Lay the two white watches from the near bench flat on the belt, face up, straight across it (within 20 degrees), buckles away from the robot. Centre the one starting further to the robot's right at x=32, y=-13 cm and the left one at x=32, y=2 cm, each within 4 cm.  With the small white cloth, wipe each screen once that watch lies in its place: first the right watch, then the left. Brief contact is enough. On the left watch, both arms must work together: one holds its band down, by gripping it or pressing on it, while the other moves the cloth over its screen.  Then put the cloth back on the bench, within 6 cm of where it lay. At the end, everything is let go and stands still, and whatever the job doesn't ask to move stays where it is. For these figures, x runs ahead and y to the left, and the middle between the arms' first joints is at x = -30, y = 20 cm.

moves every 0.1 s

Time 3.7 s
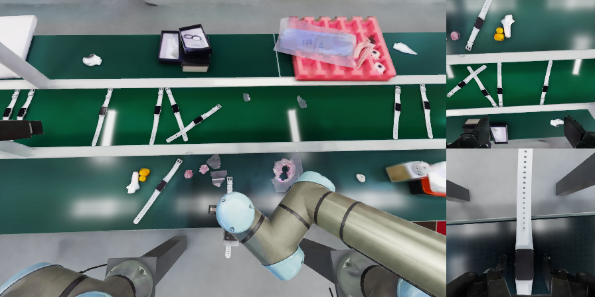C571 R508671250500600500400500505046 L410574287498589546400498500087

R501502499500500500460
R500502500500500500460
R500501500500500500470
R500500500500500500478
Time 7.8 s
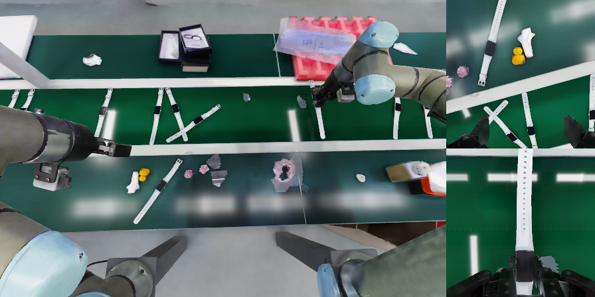C571 R601663354500600500400500498023 L431616291503596527403496525087

L542615468483520505500
L534602469485518504500
L521582462487515504500
L512570459488513503500
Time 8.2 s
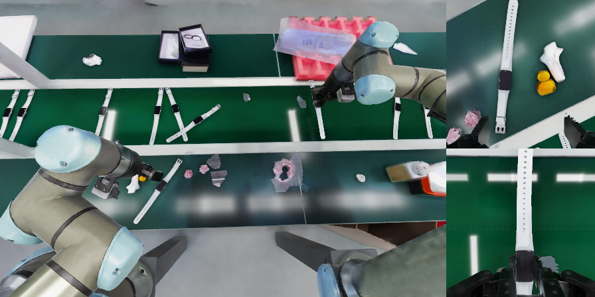C571 R601663354500600500400500498023 L443651279502600508411498545087

L511570456488513504500
L503529480495506501500
L501507495
hold
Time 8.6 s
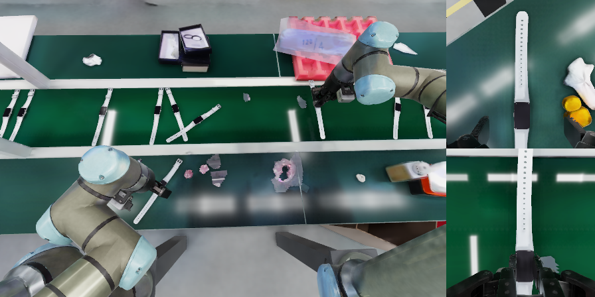C571 R601663354500600500400500498023 L444663271500600500415500553087

hold
hold
R500504501 L502504501500500500460
R500508502 L505508503500500500460
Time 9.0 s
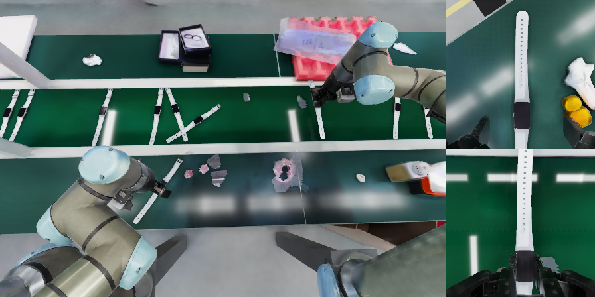C571 R601664354500600500400500498023 L445664271500600500415500553078

R500511503 L507511504500499500460
R500511502 L506511503500499500476
R500511501 L504512502500499500492
R500511501 L503513501
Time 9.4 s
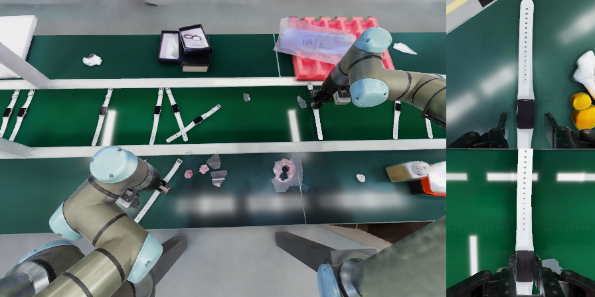C571 R601668354500600500400500498023 L447668272500600500415500552046

R500509501 L501511501
R500507501 L501509500
R500505500 L500506500
R500504500 L500504500
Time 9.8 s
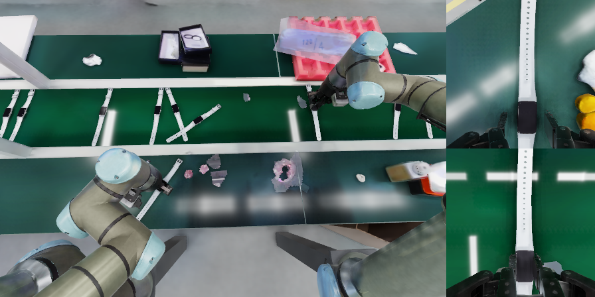C571 R601671355500600500400500498023 L447671273500600500414500552046

R500502500500500500527 L500502500500500500460
R500501501500500500527 L500502500500500500460
R500501501500500500527 L500501500500500500460
R500500501500500500519 L500501500500500500472
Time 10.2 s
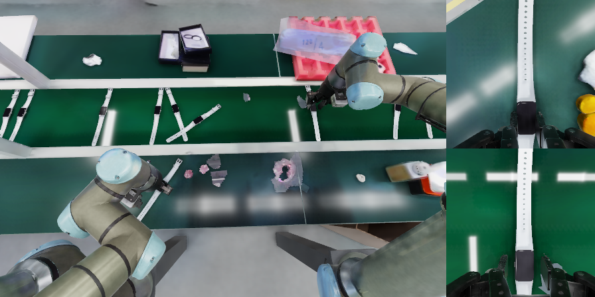C571 R601671354500600499400500498046 L447672273500600500414500552023

R500499501500500500506 L500500500500500500478
L500500500500500500478
R500489502 L500490500500500500478
R500479501 L500480500
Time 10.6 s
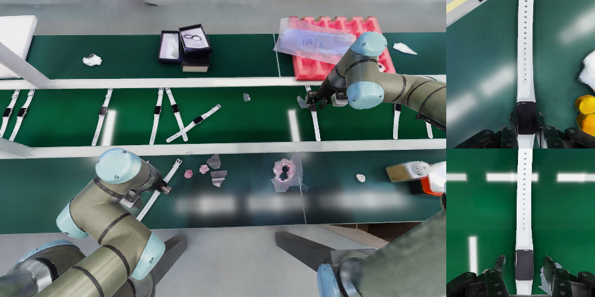C571 R601670354500600499400500498049 L447670272500600500414500552023

R505464491 L509465507
R509456481 L518457514
R508469483 L516469512
R503487492 L507487505
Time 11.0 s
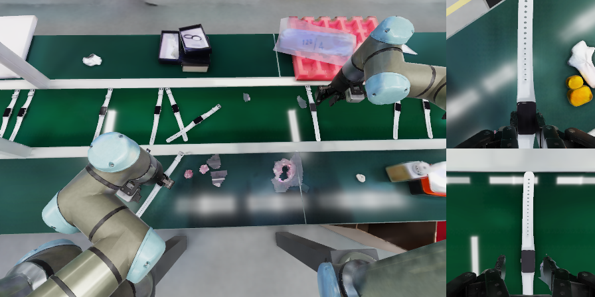C571 R603657350500600499400500498049 L451658276500600500414500552023

hold
R500501498
hold
hold
hold
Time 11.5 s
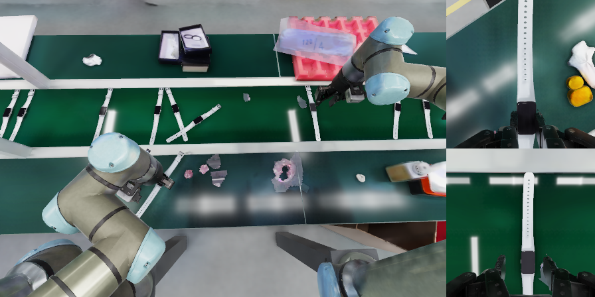C571 R603657350500600499400500498049 L451658276500600500414500552022

hold
R505499495
R520497482
R539495462
R553494441
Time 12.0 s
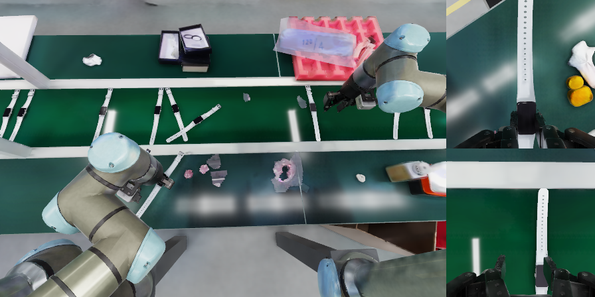C571 R610657343500600499400500498049 L451658276500600500414500552022

R558495424
R555499412
R547504405
R535510404
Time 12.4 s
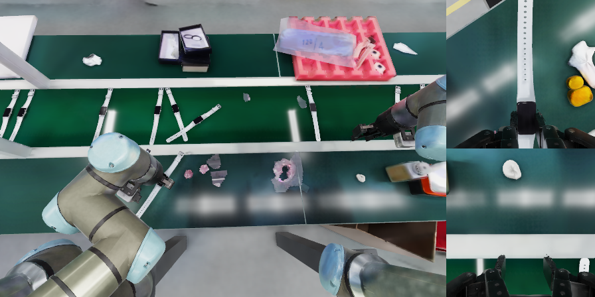C571 R632657308500600499400500498049 L451658276500600500414500552022

R523514410
R513516423
R505515441
R501510463
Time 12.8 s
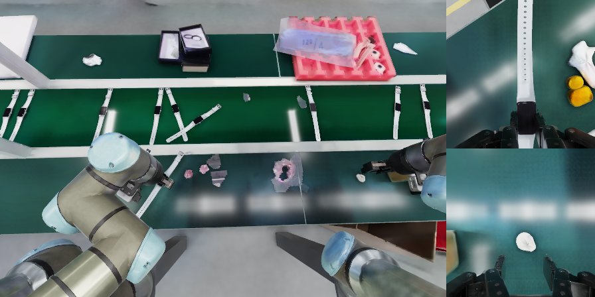C571 R636662283500600499400500498049 L451658276500600500414500552022

R500505484
R500501497
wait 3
L502499502
L508496508500499500490
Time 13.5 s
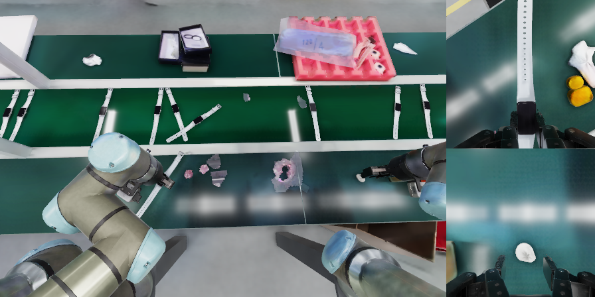C571 R636663279500600499400500498049 L452658276500600500414500552022

L518491518500497500490
L527487527500496500490
L536484535500495501490
L543482542500494501490
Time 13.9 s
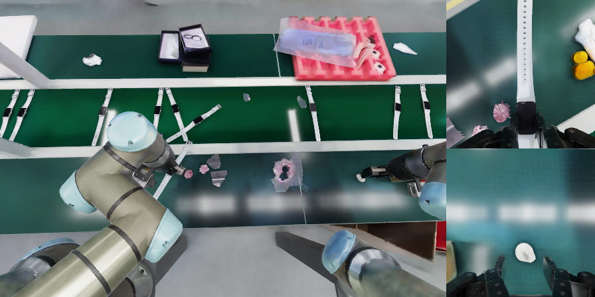C571 R636663279500600499400500498049 L462653286500600500412500547022

L551482548500493500490
L557483553500492500490
L564485555500491500490
L569488557500490500490
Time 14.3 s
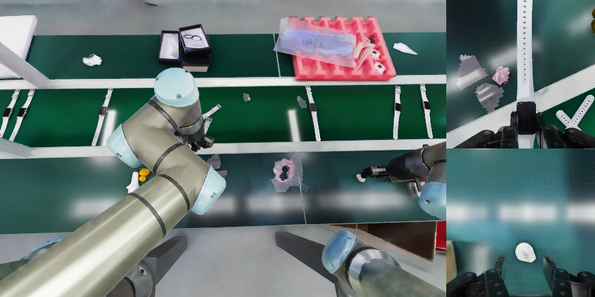C571 R636663279500600499400500498049 L484647306500600500407500537022

L572492557500490500490
L574497557499490500490
L575501555499490500490
L575507552500490500490
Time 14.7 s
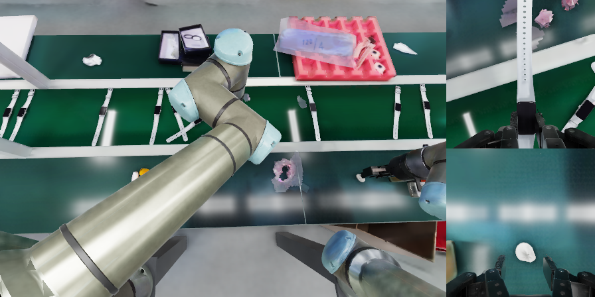C571 R636663279500600499400500498049 L511646327500600500403500525022

L574511547500490500490
L571516542500490500490
L568518538500490500490
L563521532500490500490
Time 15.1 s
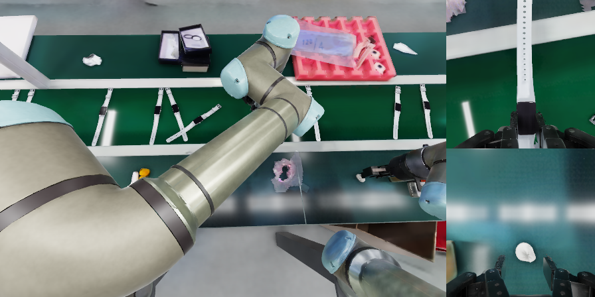C571 R636663279500600499400500498049 L537651343500600500401500512022

L557523528500491500490
L550524522499492500490
L543523518499493500490
L537520514500494500490
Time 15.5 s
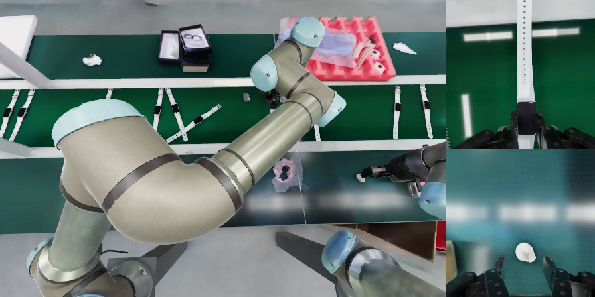C571 R636663279500600499400500498049 L555659351500600500400500502022

L529518510500495500490
L521514506500497501490
L512509504
L505504502
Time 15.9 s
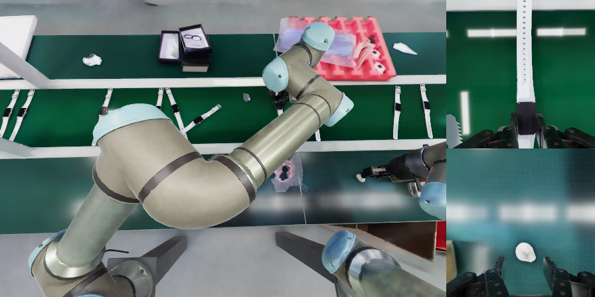C571 R636663279500600499400500498049 L562663353500600500400500499022

hold
hold
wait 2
R499504498 L500504502
R498507496 L500508504
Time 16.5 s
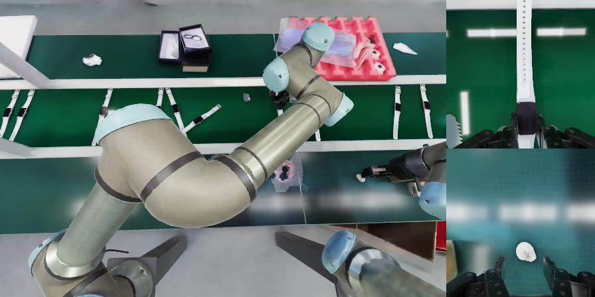C571 R636664279500600500400500498049 L563664354499600500400499498022

R497511495 L499511505
R497512494 L499511505
R497513496 L500511503
R498513496 L500512502
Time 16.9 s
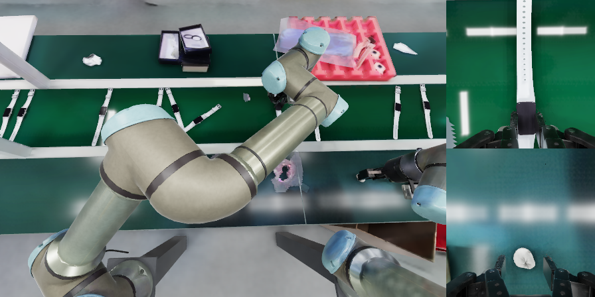C571 R636667278500600500400500498049 L562668355499600500400499498022

R498511498 L500509501
R499510497 L499509500
R499507498 L499506500
R499506498 L499505500
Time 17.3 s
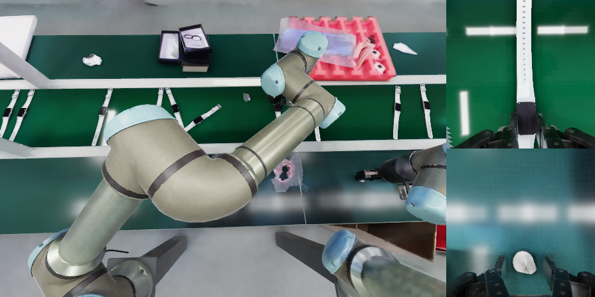C571 R636670278500600500400500498049 L563671355500600500400500498022

R499503498500500500460 L499503501500499500527
R499503498500500500460 L499503501500499500527
R499502498500500500460 L499502500500500500527
R499502498500500500467 L500501500500500500517
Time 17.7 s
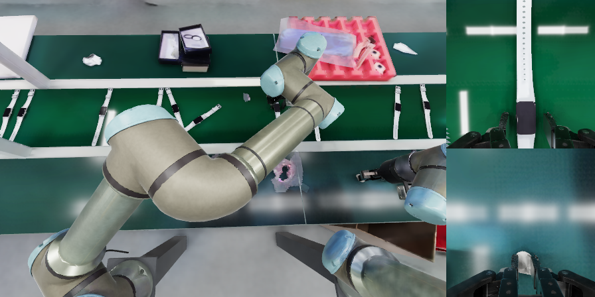C571 R636671278500600500400500498017 L562672355500600500400500498044

R498501498500500500483 L500500500500500500505
R499501498500500500491
R499490499 L500490500
R499481499 L500480500
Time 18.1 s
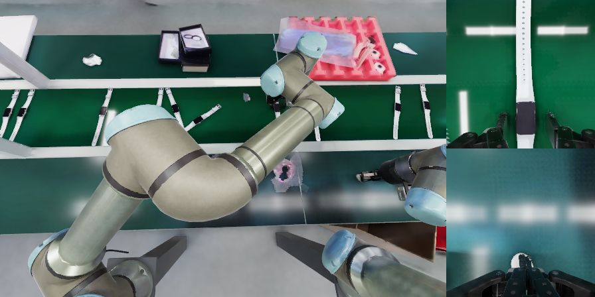C571 R635669277500600500400500498000 L562671355499600500400499498049

R496465511 L496463490500500499460
R492457522 L492454480500500499460
R493468519 L494467482500500500460
R497486508 L499486492500500500469
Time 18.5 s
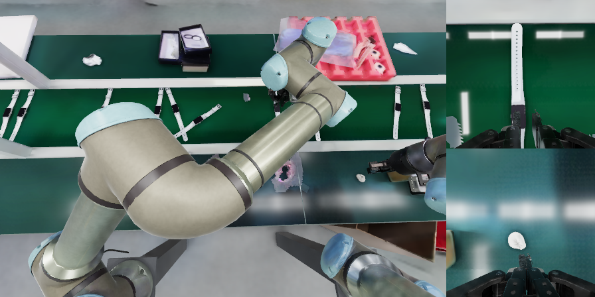C571 R633657282500600500400500498000 L560658350500600500400500498011

L501499500500500500485
L500500499500500500494
hold
hold
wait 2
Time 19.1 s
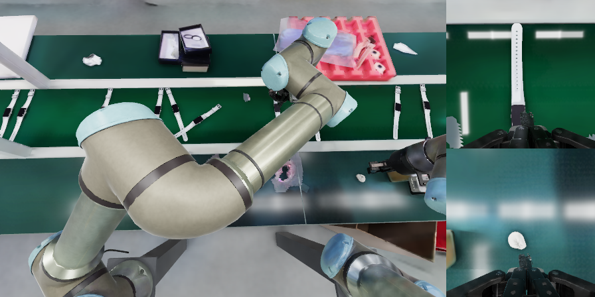C571 R633657282500600500400500498000 L560658350499600500400499498000

R502504499500500500540
R502508497500500500540
R503512494499500501540
R502513493499500501536
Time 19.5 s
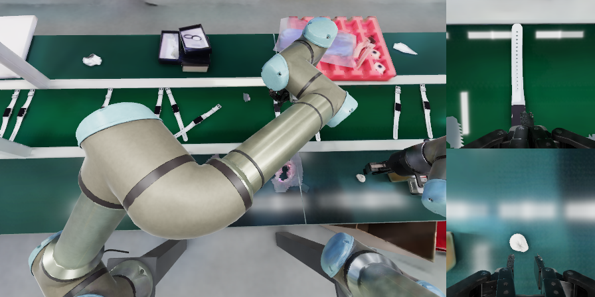C571 R634660281500600500400500498033 L560658350500600500400500498000

R502513494499500500523
R501513494500500500510
R501512494
R502512493
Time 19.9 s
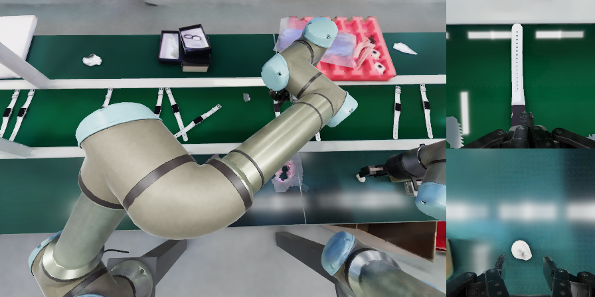C571 R635663280501600500400501499049 L560658350500600500400500498000

R501513494
R501513494
R500513496
R500513497
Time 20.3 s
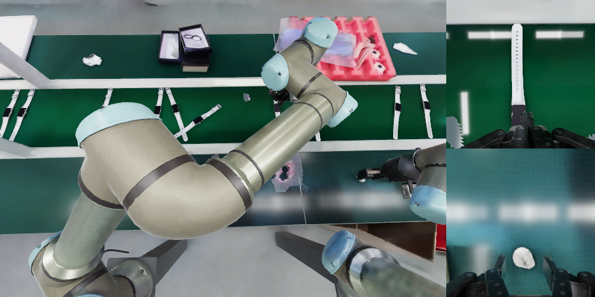C571 R635667278501600500400501498049 L560658350500600500400500498000

R499512498
R499510498
R499507499
R499506499
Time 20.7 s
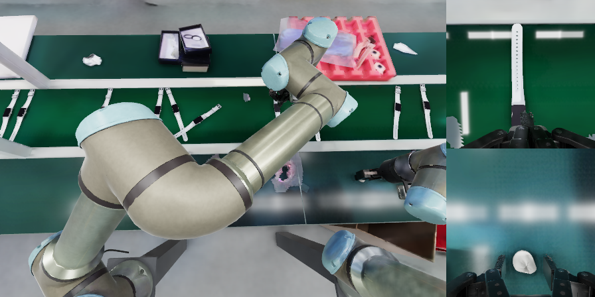C571 R636671278501600500400501498049 L560658350500600500400500498000

R499504499500500500460
R499503498500500500460
R499502499500500501460
R499501499499500501467
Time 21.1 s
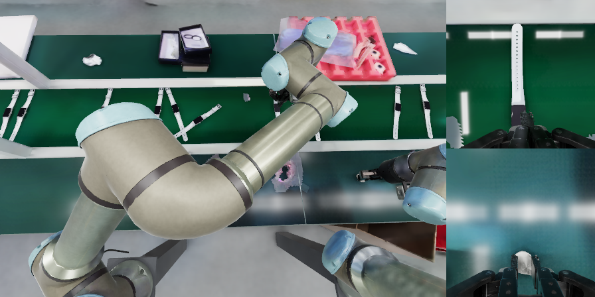C571 R636672278500600500400500499018 L560658350500600500400500498000

R499501499499499501482
R499500500500499500482
R499501500500500500482
hold
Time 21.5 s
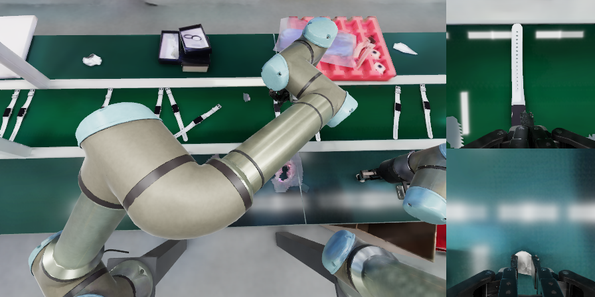C571 R635672278500600500400500498018 L560658350500600500400500498000

R499491499
R500480499
R497469509
R494467518
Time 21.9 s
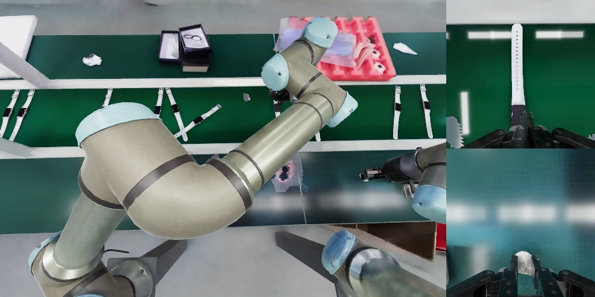C571 R634665279500600499400500498018 L560658350500600500400500498000

R494478516
R498490507
hold
hold
L501501500501501499500
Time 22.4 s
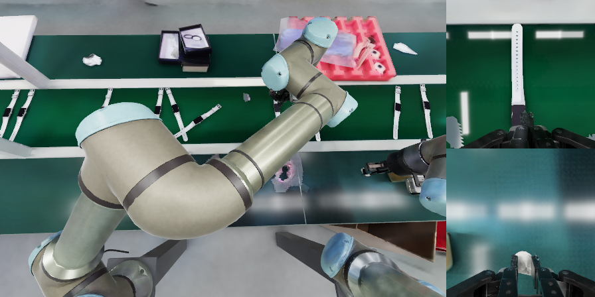C571 R633661282500600499400500498018 L560658350500600500400500498000

L503503500502504498500
L506507498503508497500
L509510497505512495500
L511513495506516494500
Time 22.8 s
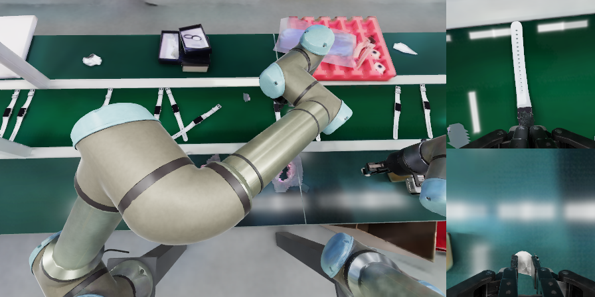C571 R633661282500600499400500498018 L563661349505600504401504509000

L511514493508519493500
L511515490509521493500
L510514488511522492500
L508512486512523493500
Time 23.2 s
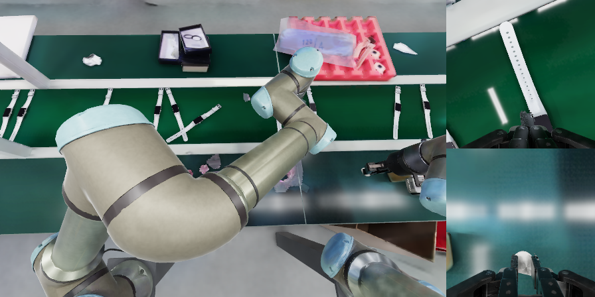C571 R633661282500600499400500498018 L567666346517598514407511536000

L505510483513524493500
L502508481514524494500
L500506480514523494500
L498503479514521495500
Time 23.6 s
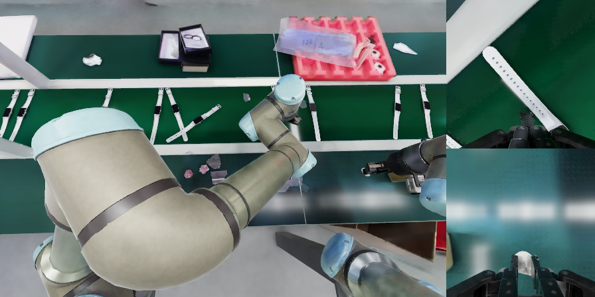C571 R633661282500600499400500498018 L568669339528593522421509561000

L495501480513519495500
L494500481512516496500
L494499484510513497500
L496499488507510498500
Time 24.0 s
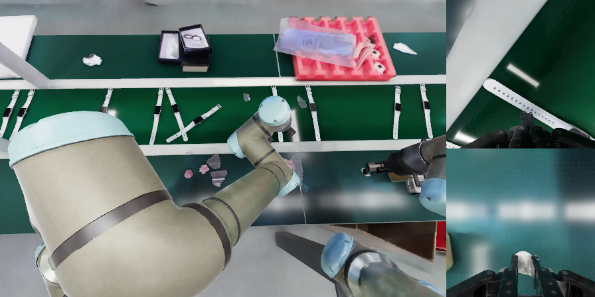C571 R633661282500600499400500498018 L566669332540587529438502578000

L497499493505506499500
L498500497502503499500
hold
hold
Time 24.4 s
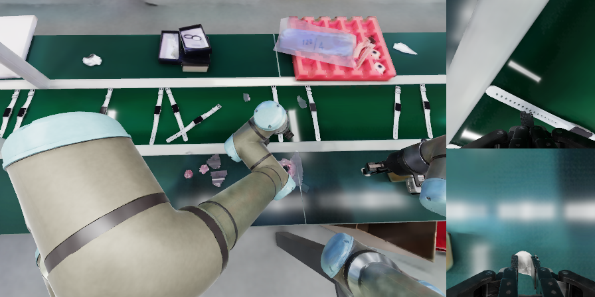C571 R633661282500600499400500498018 L565669330542586530441500581000

hold
hold
R501499506500499500490
R501495522500497500490
R500492546500494500490
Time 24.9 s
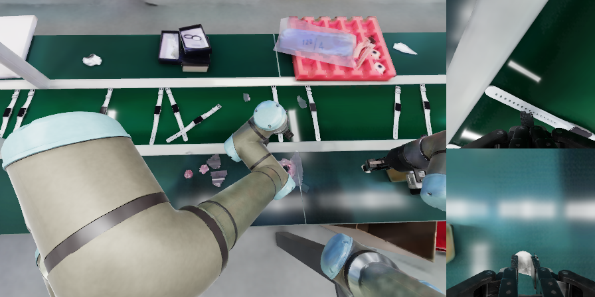C571 R634660285500600500400500497018 L565669330542586530441500581000

R494491570500491500490
R486495588500489500490
R474502600499487500490
R462510604499487500490
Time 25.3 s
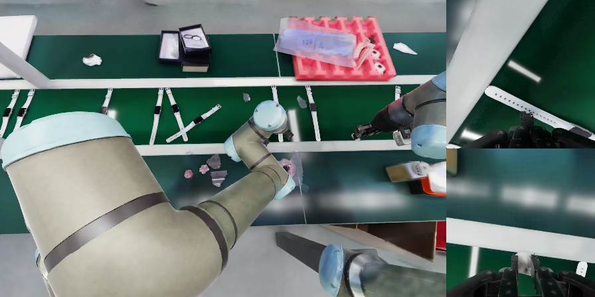C571 R628658320501600500402501482018 L565669330542586530441500581000

R449518602499487500490
R442524591500488501490
R441527576499489501490
R449525556499491500490
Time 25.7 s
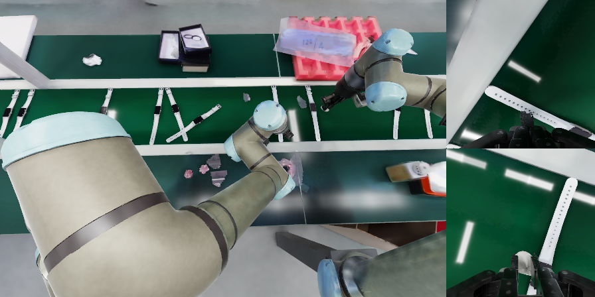C571 R607665352500600500406500467017 L565669330542586530441500581000

R465518533499495500490
R484509513
R497503502
hold
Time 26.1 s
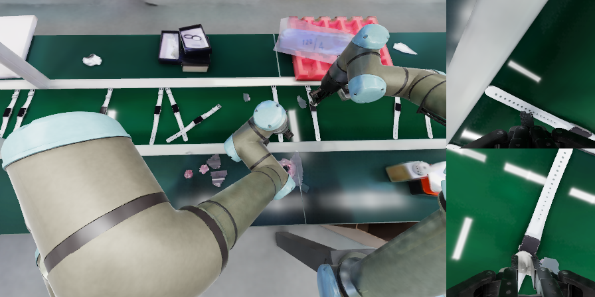C571 R601668358500600500407500464017 L565669330542586530441500581000

R500502499
R500502499
R500502499
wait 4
R500501499 L500501500
R500502498 L500502500
R500502497 L500503500
R501502497 L500503500
R501501498 L500503500
